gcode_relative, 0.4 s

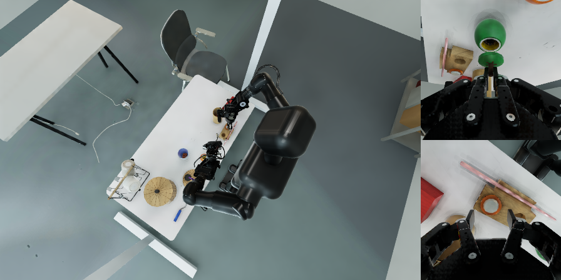R 292 -237 83, 0 0 -100, -54 84 0, 57. L 318 -42 106, 33 -56 -76, 87 50 0, 10. Camera 147 261 1297, 16 -25 -95, -85 -53 0

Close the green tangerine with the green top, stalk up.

T1 G91 G1 X0.0 Y0.0 Z0.0 A0.0 B0.0 C0.0 S57.6
T2 G91 G1 X-0.2 Y0.3 Z-14.8 A0.0 B0.0 C0.0 S7.4
